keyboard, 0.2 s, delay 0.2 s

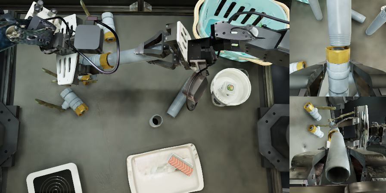R 3 487 171, -91 42 -2, -42 -90 12, 33. L -103 551 172, 58 81 -2, -2 -1 -100, 37. Camera 734, 2 99 15, 100 -2 0

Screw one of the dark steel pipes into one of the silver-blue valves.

R> a1 r1 s2 x33 L> x37
